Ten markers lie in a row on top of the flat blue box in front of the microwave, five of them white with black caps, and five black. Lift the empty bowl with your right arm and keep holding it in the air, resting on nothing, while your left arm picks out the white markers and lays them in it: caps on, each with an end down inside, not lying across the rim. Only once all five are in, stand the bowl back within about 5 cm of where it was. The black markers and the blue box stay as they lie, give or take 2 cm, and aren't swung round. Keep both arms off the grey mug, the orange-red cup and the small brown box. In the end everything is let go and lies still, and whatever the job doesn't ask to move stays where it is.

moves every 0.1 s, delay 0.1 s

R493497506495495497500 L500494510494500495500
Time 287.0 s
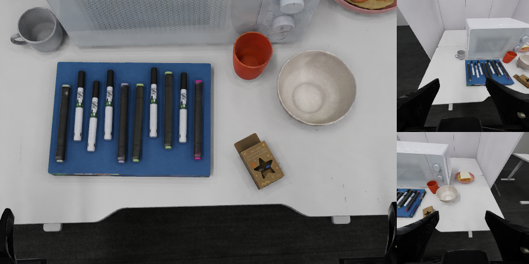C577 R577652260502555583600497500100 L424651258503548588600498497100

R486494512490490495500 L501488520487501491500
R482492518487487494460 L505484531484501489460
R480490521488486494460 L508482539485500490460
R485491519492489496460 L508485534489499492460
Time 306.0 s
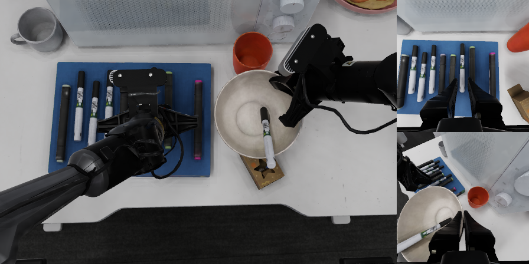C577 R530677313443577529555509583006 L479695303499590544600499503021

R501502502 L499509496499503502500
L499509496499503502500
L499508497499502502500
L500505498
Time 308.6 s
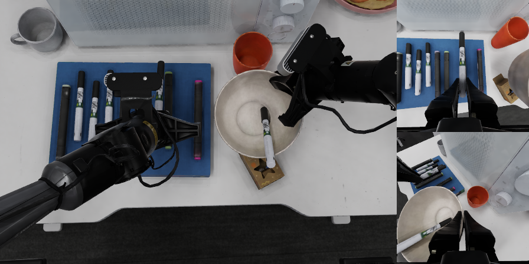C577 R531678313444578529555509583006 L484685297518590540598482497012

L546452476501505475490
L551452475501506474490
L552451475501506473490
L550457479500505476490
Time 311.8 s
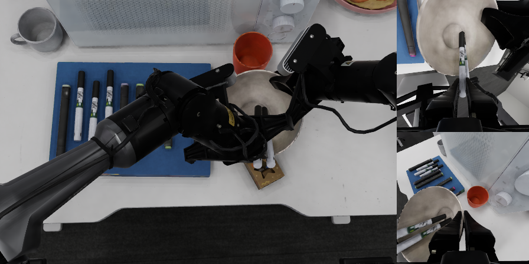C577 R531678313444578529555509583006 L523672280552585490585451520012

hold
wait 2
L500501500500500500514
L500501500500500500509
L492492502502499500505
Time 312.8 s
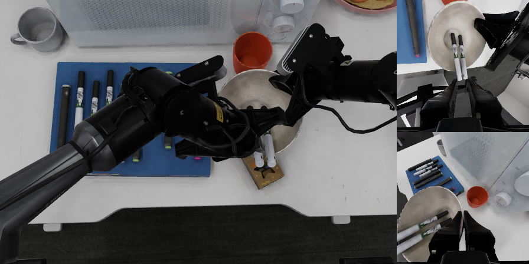C577 R529678314444578529554508584006 L517665282553585496584449518021

R487500500500498500495 L455506513511502510500
R487499500500498500495 L454510513511502511500
R487499500500498501495 L453512513511502512500
R491499500 L468510510508502509500
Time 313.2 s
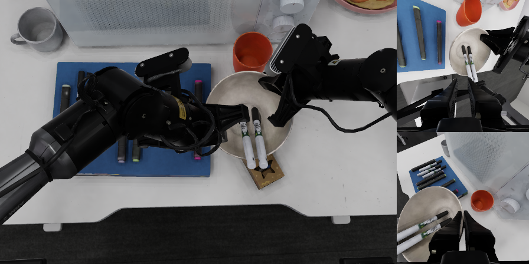C577 R525678313443578526551509585006 L502665287544589505589455510021

R491500500500499500495 L468509511508501509500
R489499500500499500495 L464509512510501509500
R487499501500498500495 L457510515512501511500
R491499501 L469508512509501508500
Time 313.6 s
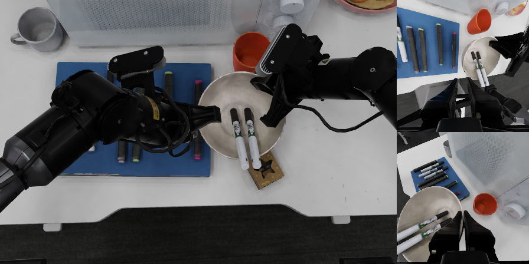C577 R521678313443578525550509586006 L491667290536592513593463505021

R492499500 L470509513509501508500
R490499500500499500495 L466511513510500509500
R488499500500498501495 L459513515512500511500
R491500500 L469510512509500508500
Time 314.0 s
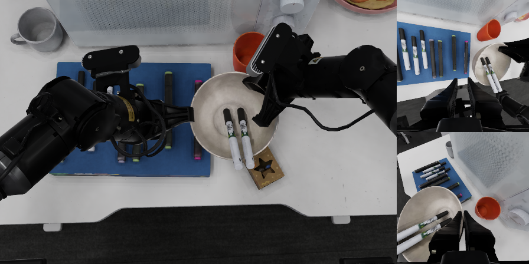C577 R518678313442578524548509587006 L480669293528594521596471502021

R491499500 L471514512509500508500
R489499501500498500495 L470519512510500510500
R487498501 L464525514511499512500
R491499501 L474518511508499508500
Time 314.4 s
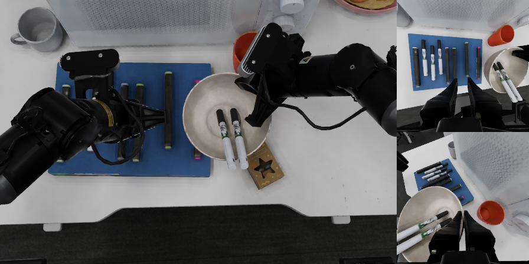C577 R515678313442578523546509588006 L470675296519593530598481498021

R491499500500499500495 L479522510508498508500
R490499500500498500495 L481529509509498509500
R488499500 L479535509510498510500
R491499500 L485529507507499508500
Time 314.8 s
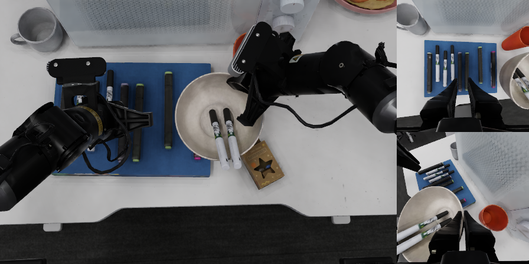C577 R512678313441578521544509589006 L462682299508592539600491500021

R493499500500499501495 L492527504504500506500
R494499501 L496525503502501504500
R494499501 L497525501500501503500
R494498501501499500495 L497523500500501503500
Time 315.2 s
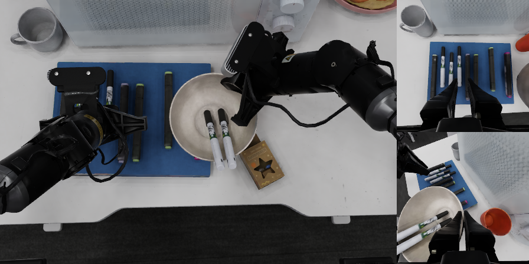C577 R510678313441578520543509590006 L459689301503590543600496501021

R494498501 L498520500
R495498501 L498518500500500502500
R497498501 L499516499499501502500
R497499501 L499516499
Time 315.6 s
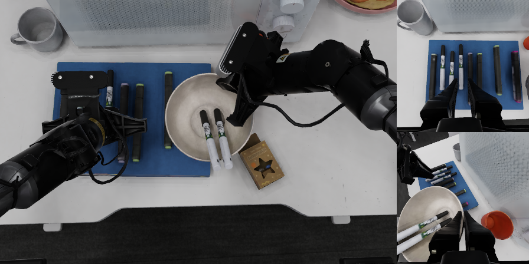C577 R508678313441578520542509590006 L458693302501590543600498501021

R497499501500500501495 L499516498499501502500
R497499501 L498516498
R498498501 L498513498
R498498501 L499510498
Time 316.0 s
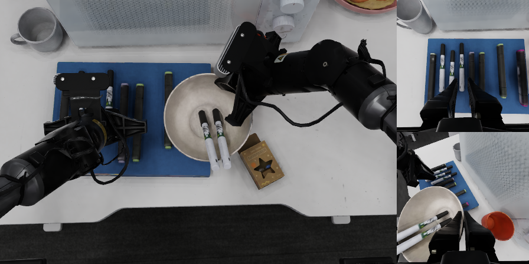C577 R508678313441578520542509590006 L458695302500590543600499501021

R498498501 L500508497
R499498500 L500507497
R499498500 L500507497
L500507497
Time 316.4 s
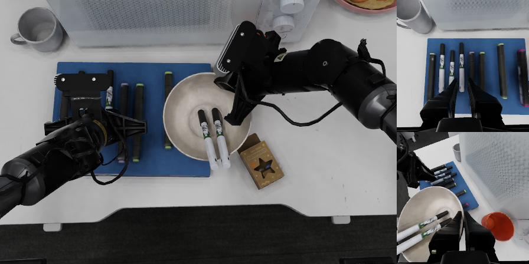C577 R507678313440578520542509590006 L458696302500590543600499501021

L500506497
L500504498
hold
hold
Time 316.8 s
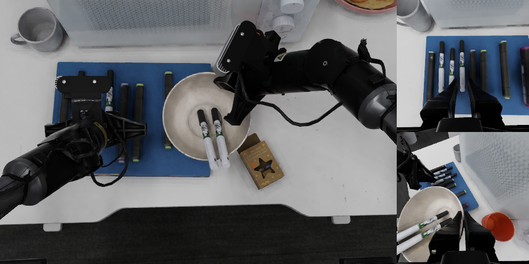C577 R507678313440578520542509590006 L458697301500590543600500500021

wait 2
L500509499500501501500
L499519498
L500523499
L501521500
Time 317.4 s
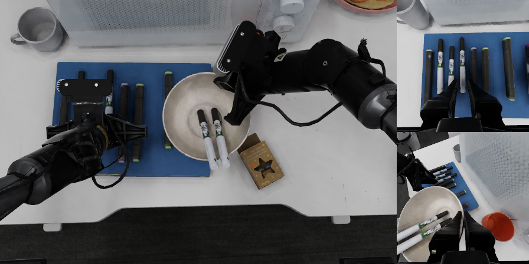C577 R507678313440578520542509590006 L457702301499591542600501500021

L501513501
L501507500
L500504500500501500479
L500504499500501500479
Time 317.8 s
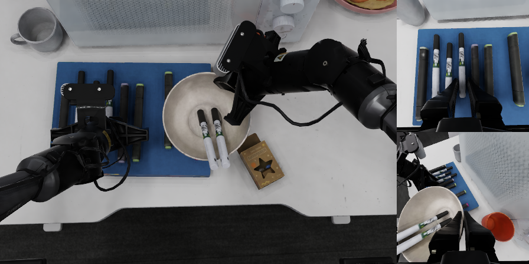C577 R507678313440578520542509590006 L458705301501590544600500499013

L498503498499500501488
L498503498499500501488
L498503498499500501488
L498479497499500499490
